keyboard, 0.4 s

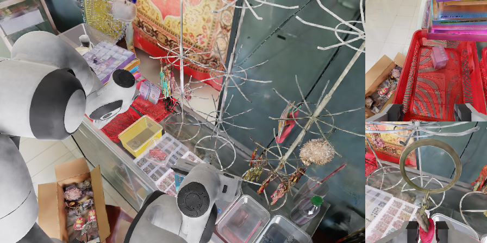R 90 711 368, 24 74 63, 94 0 -35, 17. L -270 750 633, -34 90 26, 59 -1 81, 53. Camera 888, 0 78 62, 100 0 0

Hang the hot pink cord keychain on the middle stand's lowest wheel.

R> a2 r1 w24 x3 L> a20 f12 w38 i1 q6 j3
